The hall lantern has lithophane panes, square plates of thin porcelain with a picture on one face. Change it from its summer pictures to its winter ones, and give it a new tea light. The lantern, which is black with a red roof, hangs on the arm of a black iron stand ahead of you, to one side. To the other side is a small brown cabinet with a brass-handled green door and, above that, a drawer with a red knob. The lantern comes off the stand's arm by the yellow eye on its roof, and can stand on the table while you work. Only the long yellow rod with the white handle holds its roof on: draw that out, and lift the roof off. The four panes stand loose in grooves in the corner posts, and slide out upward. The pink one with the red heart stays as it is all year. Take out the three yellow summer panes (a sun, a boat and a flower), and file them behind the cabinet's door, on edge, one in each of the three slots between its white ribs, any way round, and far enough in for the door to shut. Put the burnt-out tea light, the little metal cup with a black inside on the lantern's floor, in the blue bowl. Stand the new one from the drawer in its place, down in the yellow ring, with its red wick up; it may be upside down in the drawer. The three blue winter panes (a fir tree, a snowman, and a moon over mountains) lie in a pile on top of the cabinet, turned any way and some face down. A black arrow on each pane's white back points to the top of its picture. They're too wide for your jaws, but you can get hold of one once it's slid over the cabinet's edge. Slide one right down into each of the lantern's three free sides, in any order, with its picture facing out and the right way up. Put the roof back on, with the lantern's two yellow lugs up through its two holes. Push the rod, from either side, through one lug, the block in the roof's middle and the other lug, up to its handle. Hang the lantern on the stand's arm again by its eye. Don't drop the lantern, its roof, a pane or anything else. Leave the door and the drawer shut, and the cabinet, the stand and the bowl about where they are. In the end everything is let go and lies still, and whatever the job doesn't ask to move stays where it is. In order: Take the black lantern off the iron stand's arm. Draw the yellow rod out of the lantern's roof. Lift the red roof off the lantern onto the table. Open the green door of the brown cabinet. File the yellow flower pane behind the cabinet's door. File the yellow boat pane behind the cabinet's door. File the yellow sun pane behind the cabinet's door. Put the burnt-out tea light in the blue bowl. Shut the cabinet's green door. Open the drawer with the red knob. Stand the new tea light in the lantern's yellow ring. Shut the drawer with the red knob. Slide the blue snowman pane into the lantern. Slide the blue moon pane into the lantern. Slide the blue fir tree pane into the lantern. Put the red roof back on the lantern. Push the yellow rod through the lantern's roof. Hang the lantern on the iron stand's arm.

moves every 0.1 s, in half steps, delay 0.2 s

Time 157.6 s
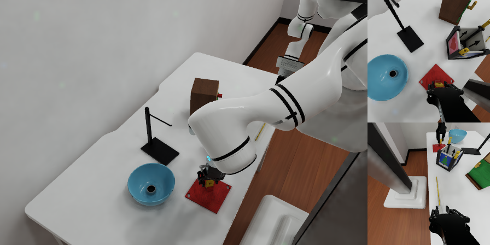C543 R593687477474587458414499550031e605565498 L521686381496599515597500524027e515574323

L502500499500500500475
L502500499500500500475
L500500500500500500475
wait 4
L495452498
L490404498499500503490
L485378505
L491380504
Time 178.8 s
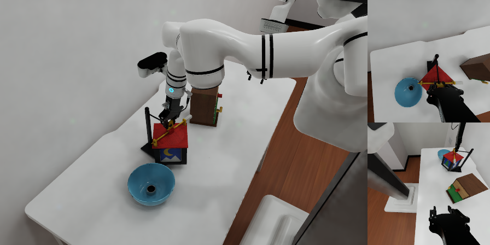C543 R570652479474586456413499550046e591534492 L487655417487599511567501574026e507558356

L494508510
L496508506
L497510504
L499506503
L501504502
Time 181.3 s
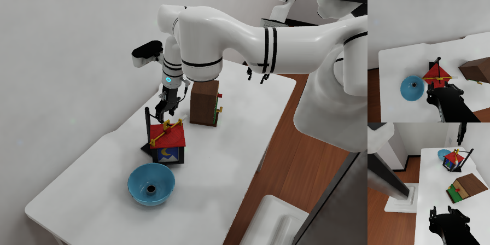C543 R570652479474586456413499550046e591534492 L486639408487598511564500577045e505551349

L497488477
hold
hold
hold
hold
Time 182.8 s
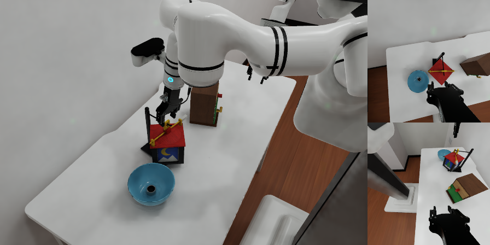C543 R570652479474586456413499550046e591534492 L487637403486598511564500577045e504547341

done
